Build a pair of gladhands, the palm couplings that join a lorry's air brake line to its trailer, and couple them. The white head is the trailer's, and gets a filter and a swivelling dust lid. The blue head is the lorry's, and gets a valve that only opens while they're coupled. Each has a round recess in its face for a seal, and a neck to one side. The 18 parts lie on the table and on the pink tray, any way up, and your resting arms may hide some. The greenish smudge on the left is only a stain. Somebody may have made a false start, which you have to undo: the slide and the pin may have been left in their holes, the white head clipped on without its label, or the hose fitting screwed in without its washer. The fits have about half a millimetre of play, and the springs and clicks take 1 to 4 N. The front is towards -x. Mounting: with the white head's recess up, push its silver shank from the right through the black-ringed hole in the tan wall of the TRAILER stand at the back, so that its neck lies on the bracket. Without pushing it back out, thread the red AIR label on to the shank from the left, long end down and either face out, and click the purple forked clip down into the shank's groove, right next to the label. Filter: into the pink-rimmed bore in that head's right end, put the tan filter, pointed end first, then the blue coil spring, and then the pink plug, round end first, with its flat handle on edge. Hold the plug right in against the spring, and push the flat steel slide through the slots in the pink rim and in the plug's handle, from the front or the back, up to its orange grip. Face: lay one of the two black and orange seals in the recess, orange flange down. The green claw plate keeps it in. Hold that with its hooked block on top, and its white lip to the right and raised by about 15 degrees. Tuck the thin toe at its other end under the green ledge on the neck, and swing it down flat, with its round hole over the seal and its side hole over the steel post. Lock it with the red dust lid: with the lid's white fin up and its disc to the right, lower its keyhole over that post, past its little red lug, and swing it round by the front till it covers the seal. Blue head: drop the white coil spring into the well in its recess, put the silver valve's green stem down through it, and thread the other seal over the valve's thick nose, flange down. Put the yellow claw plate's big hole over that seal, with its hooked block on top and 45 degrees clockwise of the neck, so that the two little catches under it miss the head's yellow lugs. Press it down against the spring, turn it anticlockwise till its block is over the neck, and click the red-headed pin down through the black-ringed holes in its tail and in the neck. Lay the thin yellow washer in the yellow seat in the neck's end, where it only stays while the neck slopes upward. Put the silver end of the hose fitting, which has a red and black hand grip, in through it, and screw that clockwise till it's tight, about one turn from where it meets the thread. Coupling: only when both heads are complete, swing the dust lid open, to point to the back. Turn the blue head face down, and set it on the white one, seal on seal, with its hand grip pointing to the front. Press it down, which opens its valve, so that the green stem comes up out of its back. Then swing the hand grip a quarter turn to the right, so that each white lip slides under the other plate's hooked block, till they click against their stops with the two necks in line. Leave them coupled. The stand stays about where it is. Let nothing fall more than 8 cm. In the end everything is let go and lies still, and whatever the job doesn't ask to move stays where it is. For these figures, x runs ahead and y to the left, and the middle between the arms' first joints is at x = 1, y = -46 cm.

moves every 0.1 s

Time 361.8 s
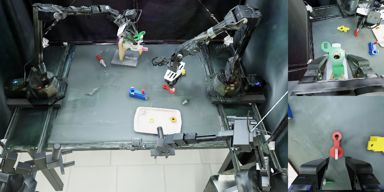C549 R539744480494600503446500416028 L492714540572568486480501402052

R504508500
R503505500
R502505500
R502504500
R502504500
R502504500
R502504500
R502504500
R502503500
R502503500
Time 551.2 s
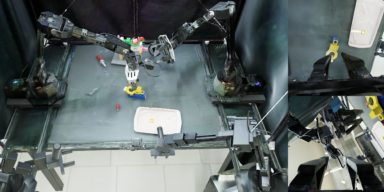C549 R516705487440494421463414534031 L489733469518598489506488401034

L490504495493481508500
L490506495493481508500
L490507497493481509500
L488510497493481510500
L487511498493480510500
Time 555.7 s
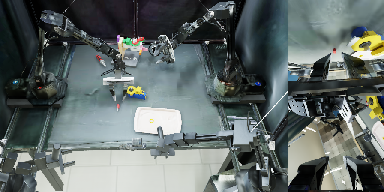C549 R516705487440494421463414534031 L469746458503587451600497502034

L494506498499501503500
L494506498
L494506498
L494506498
L494507498
L495511496
L495515494
L494514494
L493514494
L493514493
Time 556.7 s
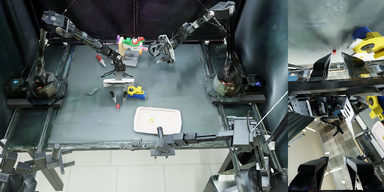C549 R516705487440494421463414534031 L470749457503587451600497502034

L492515493
L492515493
L493515493
L492515493
L492513494
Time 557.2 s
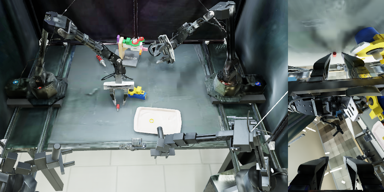C549 R516705487440494421463414534031 L469752455503587451600497502034

L492511496
L492508497
L492508497
L492508497
L492508497
L492508497
L492508497
L492507497
L495505498
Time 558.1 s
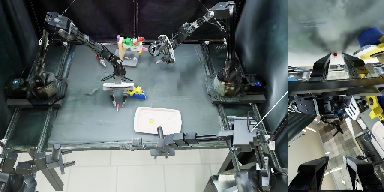C549 R516705487440494421463414534031 L469753454502587451600498502034

L495504498
L495504498
L495504498
L495504498
L495504498
L496504499
L498502499
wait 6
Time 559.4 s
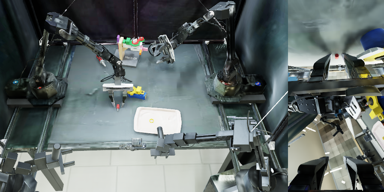C549 R516705487440494421463414534031 L468754454501587451600500501034

L500501500500500500466
L500501500500500500466
L500500500500500500480
L500500500500500500488
L500500500500500500488
L500500500500500500488
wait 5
L500493500
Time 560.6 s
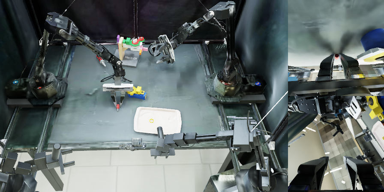C549 R516705487440494421463414534031 L467754454501587451600500501012

L500486500501500499490
L501479497505505495490
L503473494510510491490
L505480494513513488490
L506488496514514487490
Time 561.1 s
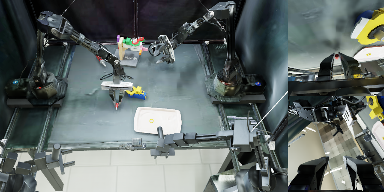C549 R516705487440494421463414534031 L467749452503592460599492488012

L509492500514513486490
L511493502514513485490
L512492503514514484490
L513490502513514484490
L515489502513514484490
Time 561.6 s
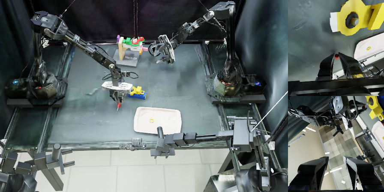C549 R516705487440494421463414534031 L470748452514596475592478467012

L516488503513514484490
L518486503512515484490
L519484503512515483490
L520483503512514482490
L520482502512515482490
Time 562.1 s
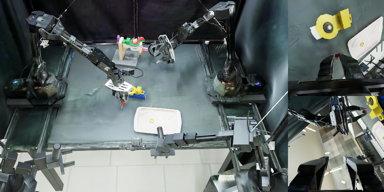C549 R516705487440494421463414534031 L477745453533594488574467442012

L521481502512515482490
L521480501511515483490
L522479501511515482490
L521478502511515482490
L521477501511515482490
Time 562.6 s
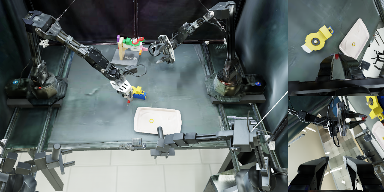C549 R516705487440494421463414534031 L485740454551585493551463423012

L521476501511516483490
L521476501511516483490
L520476501511516482490
L520476503511516482490
L519476504511516483490
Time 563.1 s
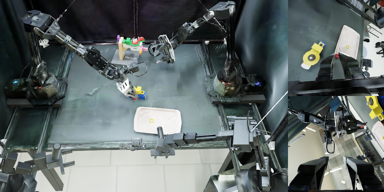C549 R516705487440494421463414534031 L493733453568573491522468408012

L518477507510515484490
L517478509510515484490
L516480511511516484490
L514481512511516484490
L511485515511516485490
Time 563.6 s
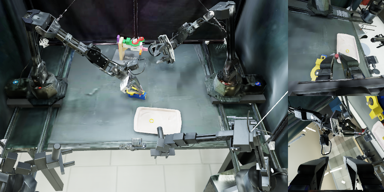C549 R516705487440494421463414534031 L499727456579559483492482402012

L509489517510517487490
L505497520509515490490
L502505521508512493490
L500507519506510495490
L500505516505508496490
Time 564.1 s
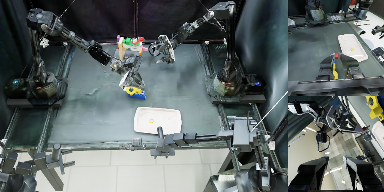C549 R516705487440494421463414534031 L500728464581552473472495404012

L500503511503505497490
L500504507502503498490
L501504505
L501506506
L501506507
